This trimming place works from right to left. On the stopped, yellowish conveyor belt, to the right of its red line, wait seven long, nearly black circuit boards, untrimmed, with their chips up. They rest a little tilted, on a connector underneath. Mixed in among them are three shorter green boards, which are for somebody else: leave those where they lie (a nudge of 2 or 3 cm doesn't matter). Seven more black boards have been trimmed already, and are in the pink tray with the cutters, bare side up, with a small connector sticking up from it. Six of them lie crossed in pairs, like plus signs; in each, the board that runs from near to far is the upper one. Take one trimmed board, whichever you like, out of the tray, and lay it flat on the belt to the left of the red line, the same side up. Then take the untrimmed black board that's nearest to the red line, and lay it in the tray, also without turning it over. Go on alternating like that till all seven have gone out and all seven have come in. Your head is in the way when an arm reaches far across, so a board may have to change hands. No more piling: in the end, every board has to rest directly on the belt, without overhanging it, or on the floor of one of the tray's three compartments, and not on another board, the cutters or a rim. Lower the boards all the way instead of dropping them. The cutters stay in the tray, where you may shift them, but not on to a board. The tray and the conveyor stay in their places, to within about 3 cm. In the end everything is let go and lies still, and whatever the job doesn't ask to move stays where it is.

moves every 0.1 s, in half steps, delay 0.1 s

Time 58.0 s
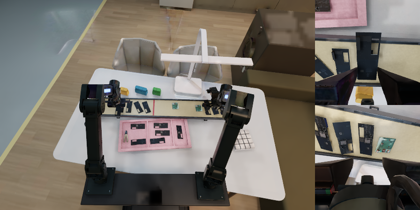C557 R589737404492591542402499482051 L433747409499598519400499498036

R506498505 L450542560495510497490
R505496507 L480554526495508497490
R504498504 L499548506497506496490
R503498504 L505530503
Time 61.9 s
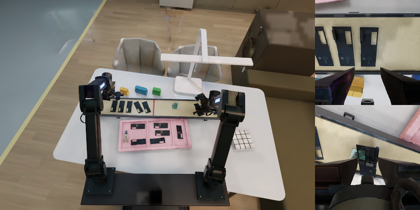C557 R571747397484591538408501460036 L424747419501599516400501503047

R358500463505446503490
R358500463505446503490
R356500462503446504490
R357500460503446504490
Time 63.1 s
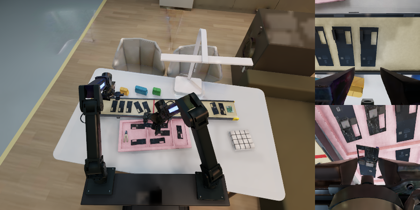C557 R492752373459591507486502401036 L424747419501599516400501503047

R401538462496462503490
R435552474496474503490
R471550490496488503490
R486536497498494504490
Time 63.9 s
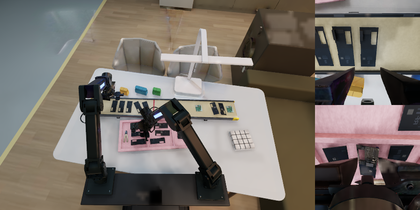C557 R474766367458591497509501400036 L424747419501599516400501503047

R496498498
R496498498
R496498498
R496498498
R496498498
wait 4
R498498499499500502514
R498498499499500502512
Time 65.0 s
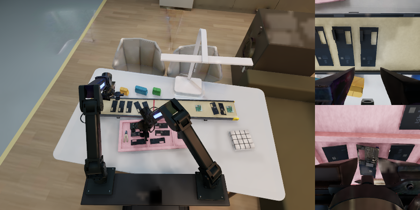C557 R474766367458591496510501400037 L424747419501599516400501503047

R500498500499500502508
R499498502
R499478502 L515502487502508501505
R502458501 L530504475502516501505
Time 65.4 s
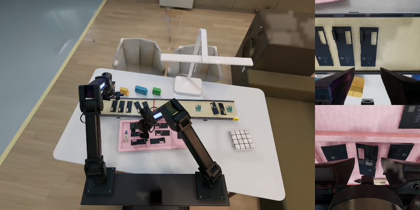C557 R474766367457590496510500401046 L424747418501599516400501503047

R530430512500510500500 L561508454504532497500
R561418517500520500500 L587508438506546496500
R605438532498534499500 L604510425508556493500
R630462544498544499500 L612510424509560491500
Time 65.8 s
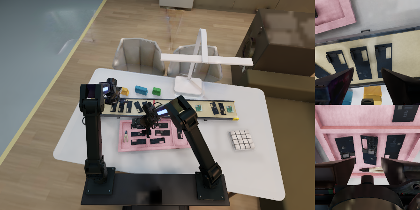C557 R480753369456590499503501400046 L435749407505599516403501524051

R642482546498550499506 L613510422509562491500
R640482547501550498506 L612510417509562491500
R638480551503550499500 L613508416509562491500
R638482551503550499500 L613508416509562491500
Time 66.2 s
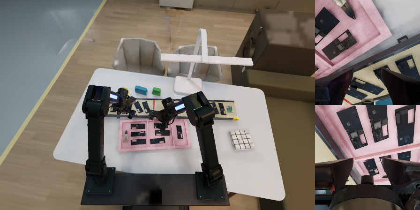C557 R506749378458590511473499404051 L455751390515598515419503559051

R641484548501550498500 L613508416509562491500
R642484546501550498500 L614510414509562491500
R642482546501550498500 L613510411506560492500
R641482545501548498500 L613508411506560492500
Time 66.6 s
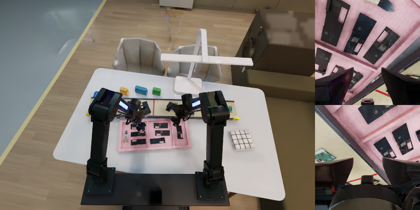C557 R533745387464590524445500417051 L476754374524596512448503585051

R641482543501548498500 L607506415506558492500
R642478546501550498500 L599508417504554491500
R643476549501550498500 L576506437504540493500
R641478548501550498500 L553506452501530494500
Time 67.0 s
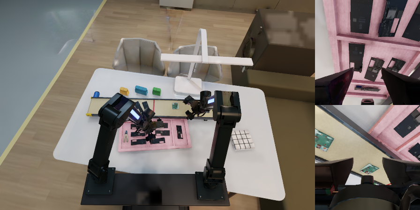C557 R556743393471590533424500434051 L493755360530595507478500598051

R641482543498550499500 L524504474499514497500
R642484542498550499500 L509504487499506497500
R636484541498548499500 L504504493
R629484537498546499500 L503502495
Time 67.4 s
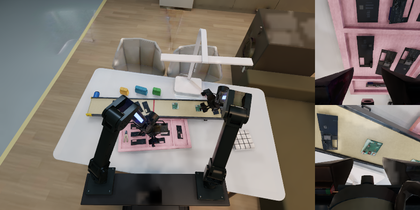C557 R585739404484590541407500464051 L500755355532595505490499599051

R597488526498536499500 L503502495
R570492517498526499500 L502502492
R534498508498514499500 L501502494
R517500502498508499500 L501502494
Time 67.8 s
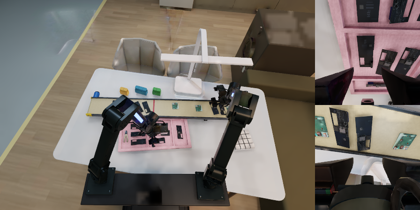C557 R601737408492590543401500483051 L500756355533594504490499600051

R507500499
R508498502
R508498502
R508498502
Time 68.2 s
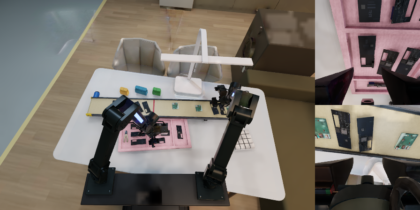C557 R602737408493590543401499484051 L500756354533594504491499600051

R506498501
R504498502
hold
hold
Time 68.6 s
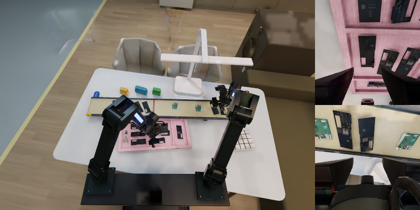C557 R603737408494590542401500485051 L500756354533594504491499600051

hold
L501522503
L500546504500498500500
L500556504
L503552508
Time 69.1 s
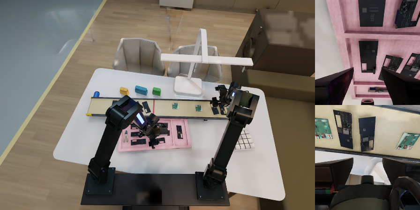C557 R603737408494590543401500486051 L500762353532595503491501600051

L504536509
L501524507
L501510507
L501506507
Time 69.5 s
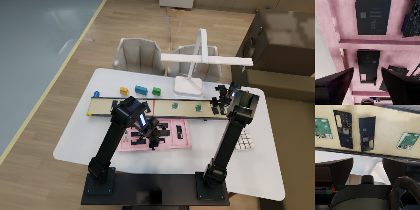C557 R603737408494590543401500486051 L500768354533594503490500600051

L500506504500498500470
L498506504499498502470
L493508501500498504482
L493506501500498504486
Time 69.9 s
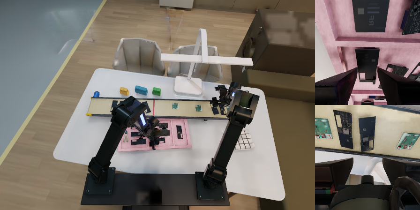C557 R603737408494590543401500486051 L501768354535594503490500600036

L493486501500498504486
L493464501500498504486
L484420510501494503490
L478390518502488501490
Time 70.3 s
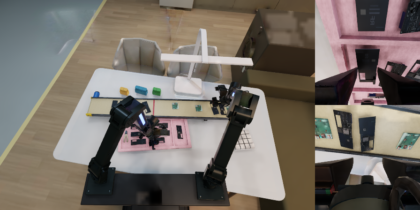C557 R603737408494590543401500486051 L500763354534594503490501600036

L436406544501470503490
L397436563498454504490
L370470576497444505490
L371484581498442504490
